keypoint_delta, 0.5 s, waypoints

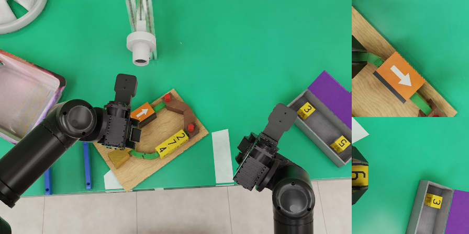R 214 900 236, 27 86 43, 84 1 -55, 30. L -129 953 276, 2 98 20, 99 1 -15, 12. Camera 978, 0 94 33, 100 0 0

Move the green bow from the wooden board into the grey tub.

R443522484489500495472499522 L500494500488499502512499498
